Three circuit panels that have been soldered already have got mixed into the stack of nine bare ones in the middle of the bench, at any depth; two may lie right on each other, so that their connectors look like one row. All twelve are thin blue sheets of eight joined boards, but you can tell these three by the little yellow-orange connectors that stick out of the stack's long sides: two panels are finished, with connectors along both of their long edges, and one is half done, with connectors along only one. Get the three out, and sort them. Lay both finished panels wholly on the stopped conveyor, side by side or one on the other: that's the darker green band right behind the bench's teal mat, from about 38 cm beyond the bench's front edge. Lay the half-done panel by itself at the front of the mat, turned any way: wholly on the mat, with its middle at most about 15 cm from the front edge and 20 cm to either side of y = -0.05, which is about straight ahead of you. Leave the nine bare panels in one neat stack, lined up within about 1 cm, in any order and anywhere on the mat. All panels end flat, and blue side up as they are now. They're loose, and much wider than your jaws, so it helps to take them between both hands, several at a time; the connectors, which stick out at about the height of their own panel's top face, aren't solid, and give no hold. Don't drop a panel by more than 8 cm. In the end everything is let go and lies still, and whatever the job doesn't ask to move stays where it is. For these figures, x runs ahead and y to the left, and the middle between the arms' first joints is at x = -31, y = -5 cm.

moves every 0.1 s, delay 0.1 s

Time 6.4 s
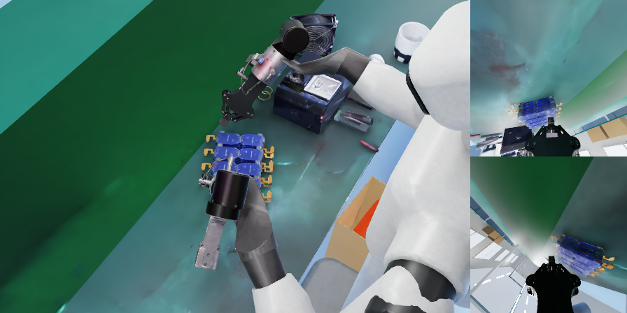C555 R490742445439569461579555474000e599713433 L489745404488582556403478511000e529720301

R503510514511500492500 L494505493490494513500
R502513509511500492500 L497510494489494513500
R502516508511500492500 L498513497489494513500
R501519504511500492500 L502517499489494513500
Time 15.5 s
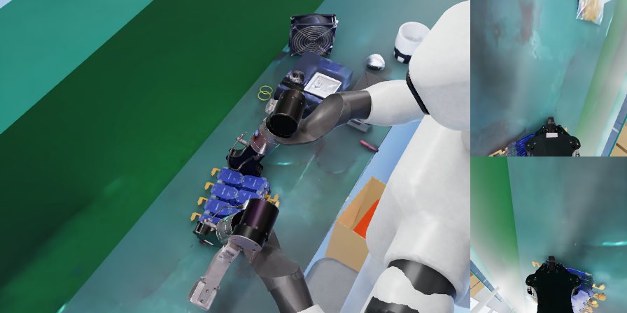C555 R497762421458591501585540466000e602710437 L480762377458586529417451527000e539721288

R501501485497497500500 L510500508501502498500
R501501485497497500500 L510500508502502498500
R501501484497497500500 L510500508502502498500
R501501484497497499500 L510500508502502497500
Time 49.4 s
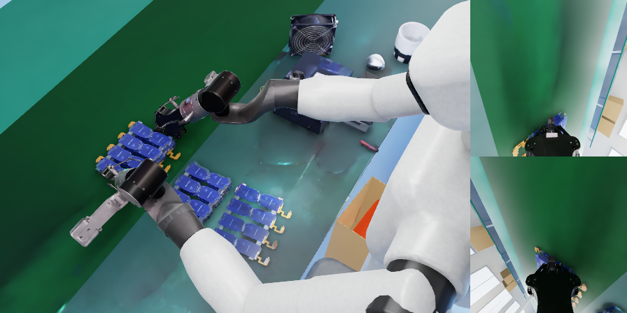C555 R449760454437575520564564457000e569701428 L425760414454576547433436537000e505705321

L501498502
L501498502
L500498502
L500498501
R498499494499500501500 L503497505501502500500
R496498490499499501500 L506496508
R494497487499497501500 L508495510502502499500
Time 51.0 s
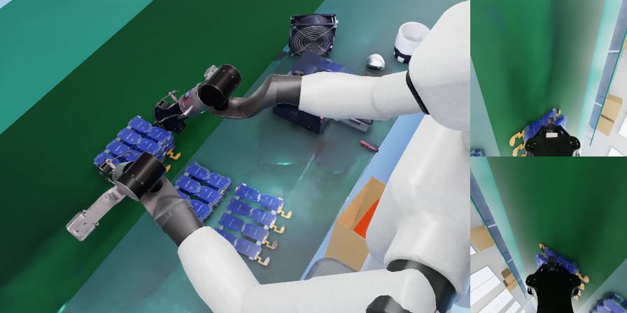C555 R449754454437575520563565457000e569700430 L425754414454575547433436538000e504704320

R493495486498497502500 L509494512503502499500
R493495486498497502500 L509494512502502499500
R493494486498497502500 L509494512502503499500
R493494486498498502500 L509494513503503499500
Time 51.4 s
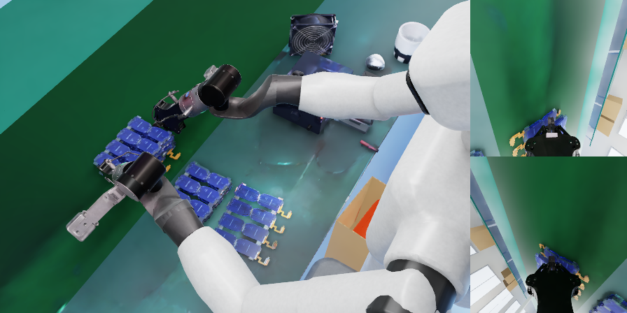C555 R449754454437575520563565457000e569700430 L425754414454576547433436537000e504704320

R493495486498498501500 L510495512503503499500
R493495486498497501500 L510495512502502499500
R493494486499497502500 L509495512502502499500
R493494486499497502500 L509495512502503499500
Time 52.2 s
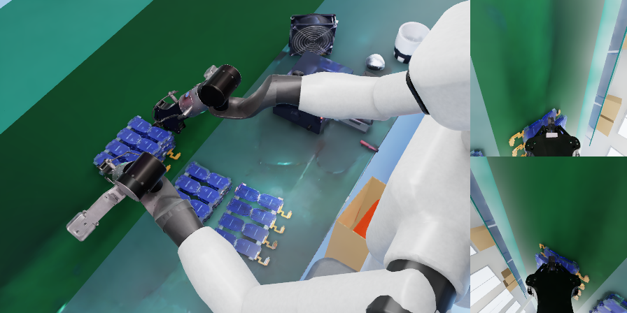C555 R449754454437575520563564457000e569700429 L425754414454575547433436537000e504704320

R493494487498497502500 L509494512502503499500
R493494486498497502500 L509495512502503499500
R493495486498497502500 L509495512502503499500
R493495486498497502500 L510495512502503499500
R494501486498497502500 L511500512502503499500
R495507485498497502500 L511506511503503499500
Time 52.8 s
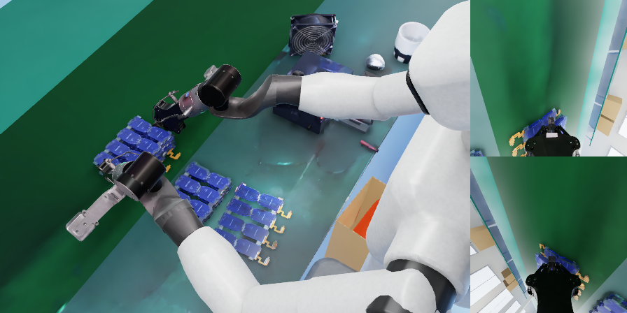C555 R449754454437575520563565457000e569701429 L425754414454575547433436537000e504704320

R495509485498498501500 L512509511502503499500
R494508485498498501500 L511509511502502499500
R494504487498498501500 L509504511
R496503489 L508503508501502499500
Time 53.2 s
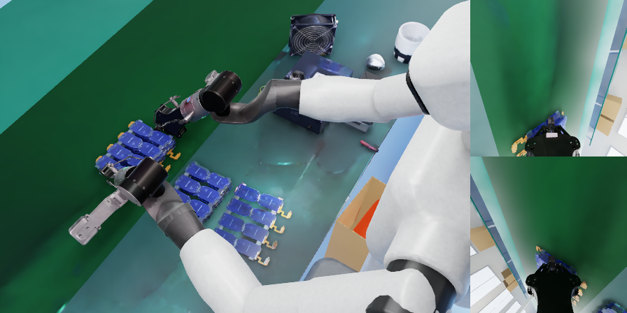C555 R449759454437575520563565457000e569701428 L425758414454575547433435537000e505705320

R498501495499499500500 L503501503500501499500
R500500500 L500500500500500499500
R502501502500500500500 L498500499
R503501505 L496499496
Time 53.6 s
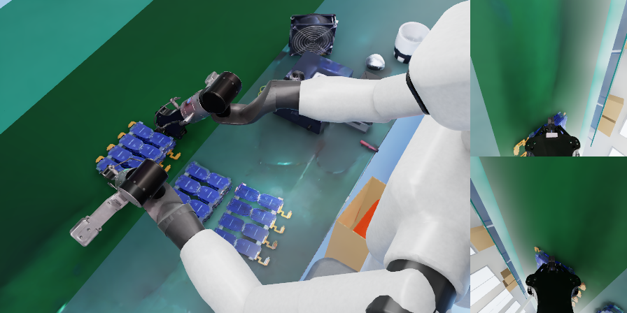C555 R450760454437575520563564457000e569701428 L425760413455576547433436538000e505705320

R503500508 L493498494
R503501508 L493498494
R502502507 L494500495
R502502506 L495501496
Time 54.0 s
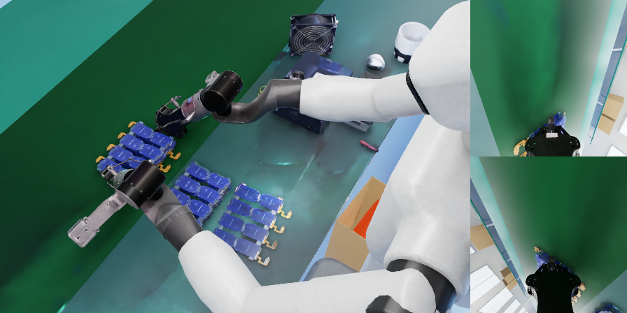C555 R450760454436575519564565458000e570701429 L425759413455575548433436538000e505705320

R501501503 L497501498
R499501500 L499500501
R498501499 L500500502
R498500498 L500500502
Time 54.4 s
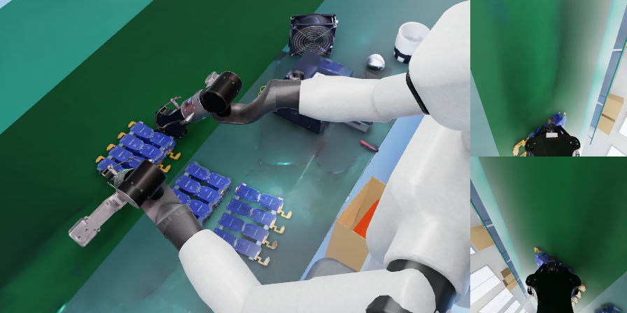C555 R449760454437575519563564457000e569701428 L425759414455576548433436538000e505705320

R498500498
R499500498
R499499498
R499499498
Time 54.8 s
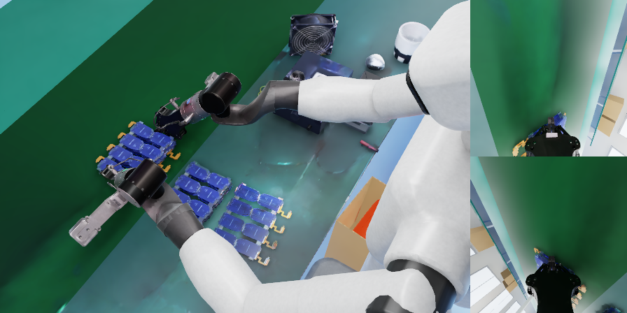C555 R449760454437575520563564457000e569701428 L425760414455576547433436538000e505705321

R499499498
R499499498
R499499498
R499499498
R497497494 L503498504
R495496490499498501500 L506497508501501500500
R494495487498497502500 L508496510502502500500
R492495484498496502500 L509496513503503499500
R492492485498497502500 L509493513503503499500
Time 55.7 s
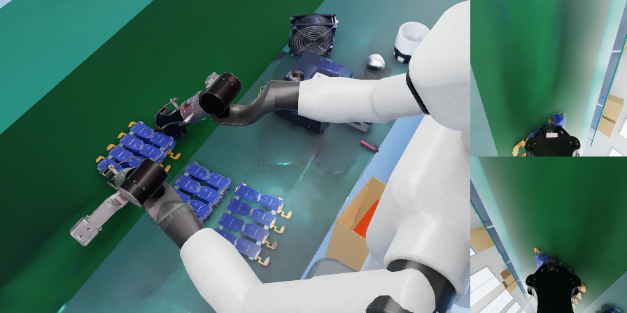C555 R449760454437575520563564457000e569701428 L425760414454575547433436537000e505705321

R492489486498497502500 L509491512502503499500
R492481486498497502500 L509482512502503499500
R492472487499497502500 L508473513503502500500
R491477487499497503500 L507478513503502500500
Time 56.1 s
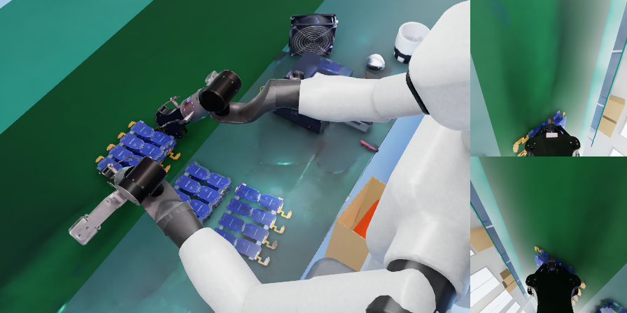C555 R450758454438576520564564457000e569701429 L425757414455576546432437538000e505705321

R491487487499497503500 L508488513503503500500
R492493486498497502500 L509493512502503500500
R492494486498497502500 L509493512502503499500
R492494486499497502500 L509494512503503499500
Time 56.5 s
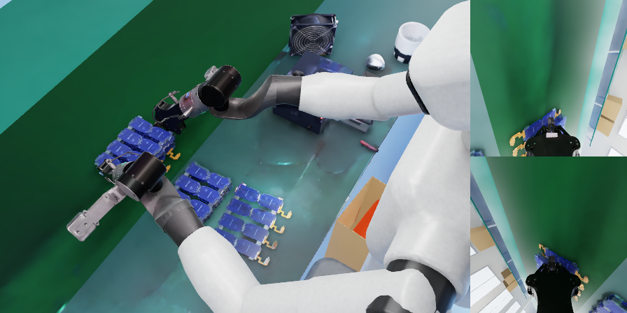C555 R449755454437575520563564457000e569701429 L425754414454576546433436537000e504704320

R492494486499497502500 L509494512503503500500
R493494486498497502500 L509494512503503499500
R493494486498497502500 L509494512502503499500
R493494486498497502500 L509494512502503499500
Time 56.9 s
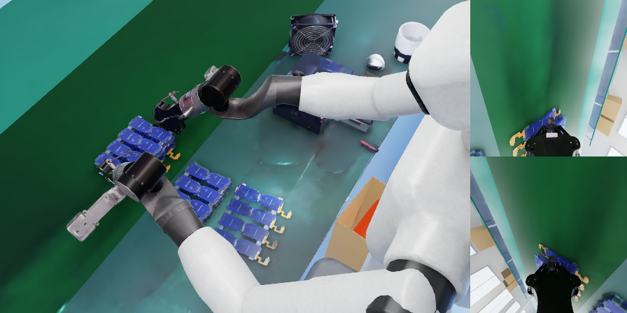C555 R449755454437575520563565457000e570701429 L425754414454575547433436537000e504704320

R493494486498497502500 L509495512502503499500
R493494486498497502500 L509495512503503499500
R493494486498497502500 L509495512503502499500
R501493480498497502500 L518496505502502499500
R509493473498497501500 L526496498502502499500
R516495467499496501500 L533497492502503499500
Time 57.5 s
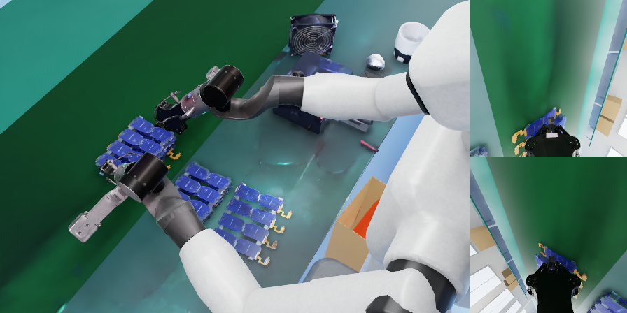C555 R451754453437575520563564457000e572702430 L427754412454575547433436537000e505706318

R520496465499496502500 L536498489502503499500
R519497467498496502500 L534498490502502499500
R519498466498496501500 L534498490
R521497465499496501500 L536497488502502499500
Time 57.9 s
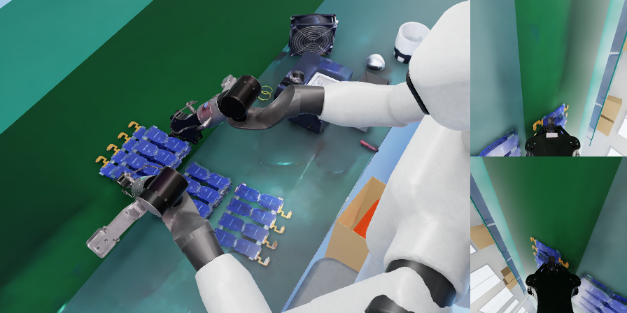C555 R461754445437575519563565457000e582708430 L437754404453575546432436536000e510711307

R519498467499496501500 L534497489502502499500
R520498467498496501500 L534497489502503499500
R523498465498496501500 L536496487502503499500e522510478
R521499466498496501500e521511490 L533497488e522509481
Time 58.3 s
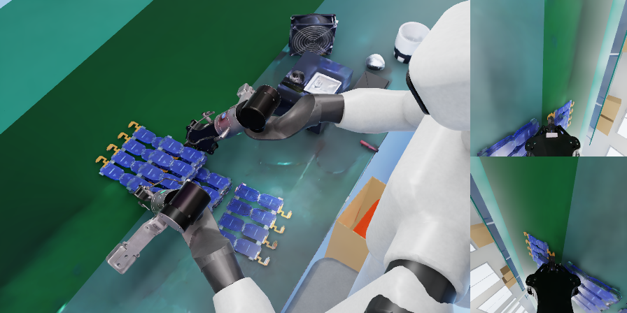C555 R470754437436575519564565458000e591712430 L447754396453575546432436536000e516715297

R521501467498496500500e520511488 L533499488502501499500
R520501467498497501500 L532499488
R514500473498497501500 L526499494502502499500
R509501477498497500500 L520500498502502498500
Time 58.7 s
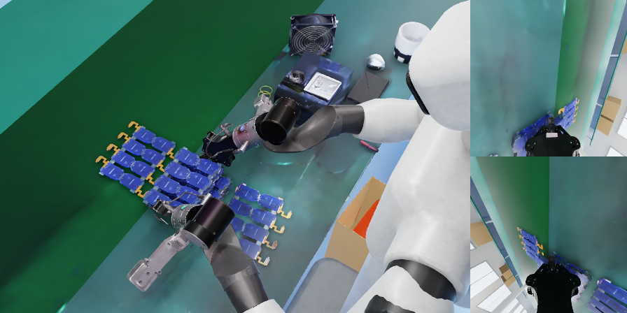C555 R480755429436575518564565459000e599716427 L457755388452575545432436535000e524717289

R508502479498497501500 L518500500502502499500
R504504481498497501500 L515502503502503499500
R500505485498497500500 L511502506502503499500
R499504489 L507501506
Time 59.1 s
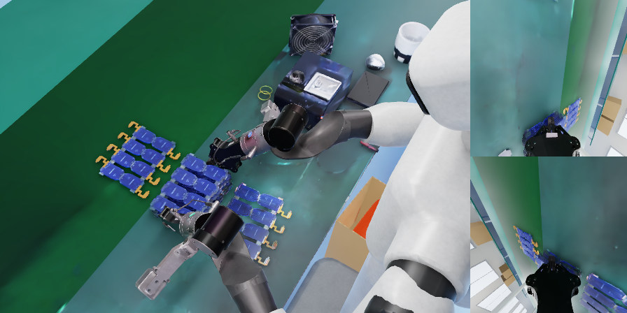C555 R483756427436575518564565459000e603717426 L460757386452575546432436535000e527718285

R499503491499498500500 L506502504501501499500
R500502494 L503501502
R501501497500499500500 L501500500500500500500
R501501500 L499500499
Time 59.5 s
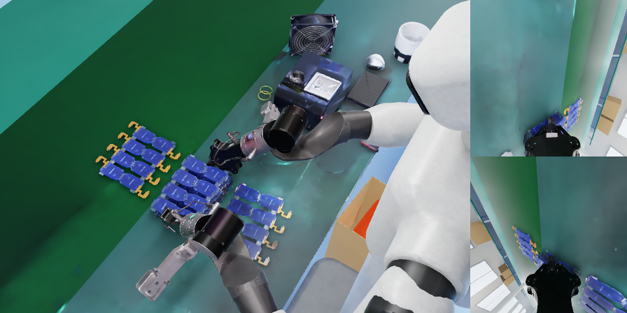C555 R483757427436575518564565459000e603717426 L460758386453575546432436535000e527718285

R502501502500500500500 L498500498
R504500504 L498499495500500500500
R505498505 L498498492
R505499505 L498498492
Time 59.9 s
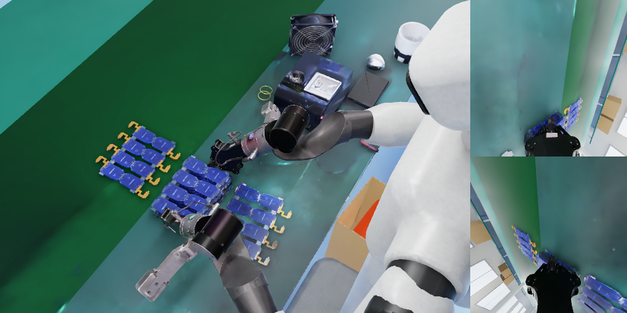C555 R484757426436575517565565460000e604717427 L461757385453575547432436535000e527718284

R504501506 L497499493
R503502505 L497500495
R503502505 L496500496
R503502504 L496500496
